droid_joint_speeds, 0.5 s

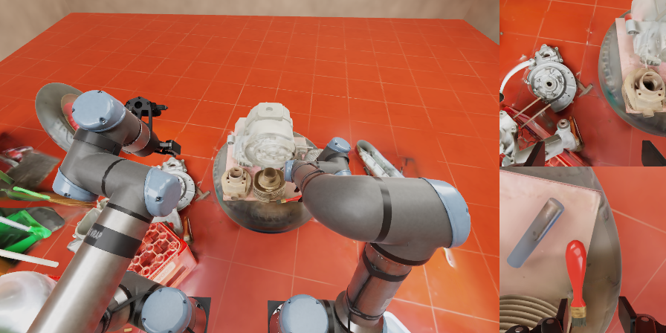R joints -91 -107 -115 -53 109 74, 490 -236 282, -8 33 -94, -97 -24 0, 50. L joints 72 -126 112 -103 -81 -16, 378 246 648, 48 2 -88, 1 -100 -1, 87. Camera -107 -43 1183, 64 3 -77, 4 -100 0

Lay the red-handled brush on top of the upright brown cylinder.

[0.06, -0.05, -0.01, 0.08, -0.06, 0.06, 0.54, 0.00, 0.00, 0.00, 0.00, 0.00, 0.00, 0.00]
